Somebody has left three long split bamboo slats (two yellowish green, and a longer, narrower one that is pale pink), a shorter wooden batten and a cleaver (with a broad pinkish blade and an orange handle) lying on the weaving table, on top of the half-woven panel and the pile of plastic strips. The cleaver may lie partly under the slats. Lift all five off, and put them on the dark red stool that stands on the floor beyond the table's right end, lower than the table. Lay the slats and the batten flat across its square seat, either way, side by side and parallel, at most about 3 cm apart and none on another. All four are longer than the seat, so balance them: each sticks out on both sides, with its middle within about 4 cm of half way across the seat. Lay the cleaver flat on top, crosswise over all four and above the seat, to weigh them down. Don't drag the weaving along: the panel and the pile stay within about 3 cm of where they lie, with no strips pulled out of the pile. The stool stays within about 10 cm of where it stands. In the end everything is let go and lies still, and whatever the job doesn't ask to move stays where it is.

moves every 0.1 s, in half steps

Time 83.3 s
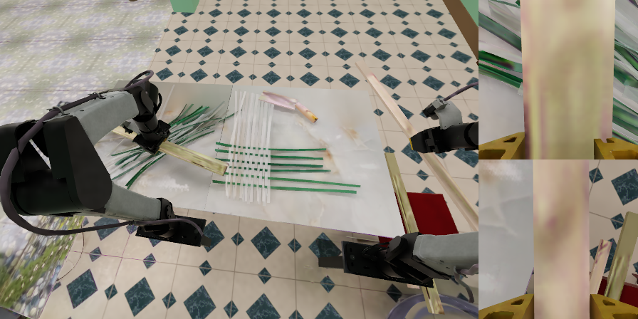C561 R624629333493588547598497520029 L416636343475596511543501590032

R557556460493510508490
R554554461494508509490
R551552462495508507490
R551552462495508507490
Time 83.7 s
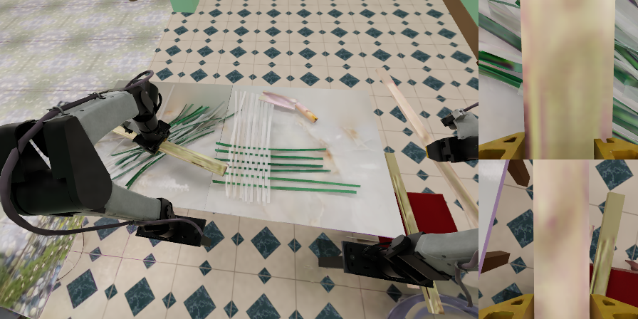C561 R636633329497589546599497512029 L416636343475596511543501590032

R551552464497508507490
R552554467497508507490
R553552469497508507490
R553550474500508506490
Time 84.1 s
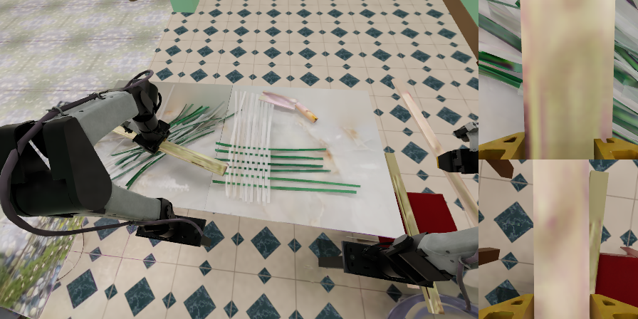C561 R648642322499589545600499503029 L416635343475596512543500590032

R556550479500508504490
R558550484503508503490
R553554485502506505490
R546562486502504505490
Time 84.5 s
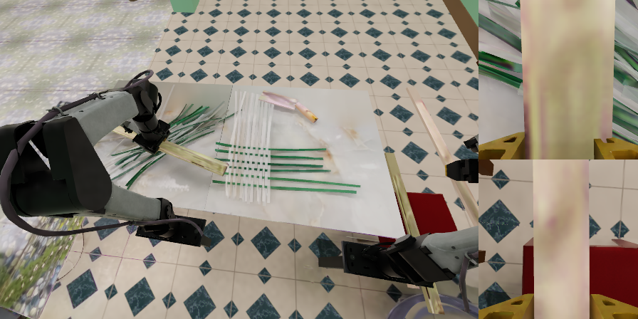C561 R660650318502589545600499497029 L416635343475596512543500590032

R541566488500504504490
R539568489500504504490
R532574491
R529580492502502505490
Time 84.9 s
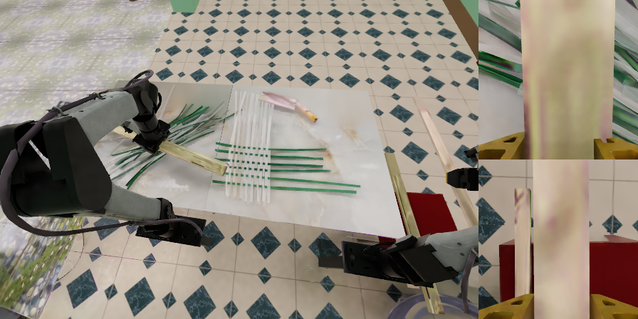C561 R668662316505589545600499493029 L416635343475596512543500590032

R524582494
R515584495502500507490
R512586498
R508586501500498504490
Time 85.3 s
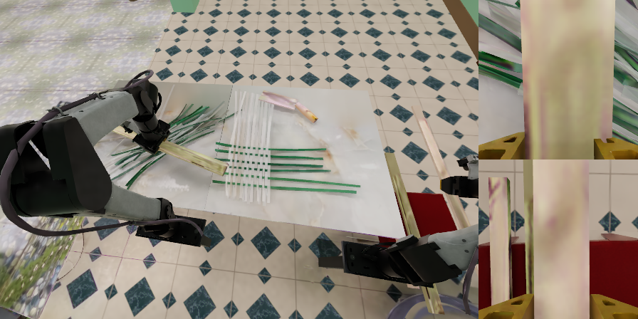C561 R673675315505589545600498491029 L416635343475596512543500590032

R504588500500498506490
R503590499500498506490
R505590498500498506490
R505590493502498507490
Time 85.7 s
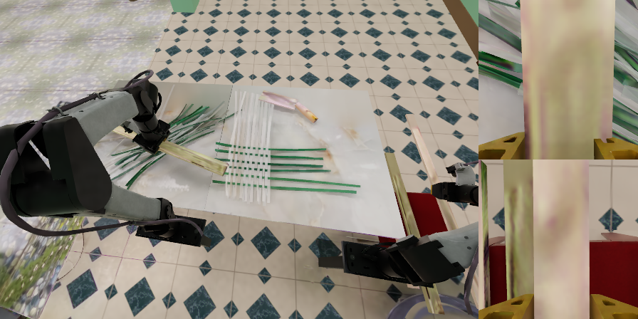C561 R677689315505589545600499491029 L416635343475596512543500590032

R503592493502496507490
R502590490502496505490
R493584474500496504490
R487576456500498506490
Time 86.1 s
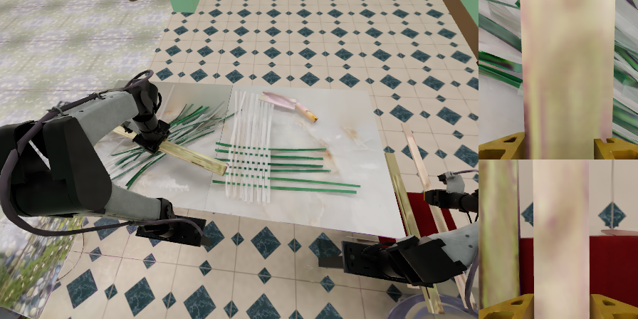C561 R679703313505589545600498491029 L416635343475596512543500590032

R483570446500498506490
R483562444502496507490
R479552451502496505490
R478542459502494505490
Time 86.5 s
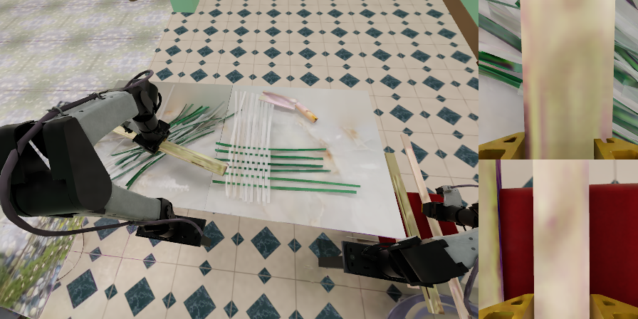C561 R680711303506589545599499490029 L416635343475596512543500590032

R476534469502494505490
R471532476502494507490
R471528482503494508490
R472524485503496508490
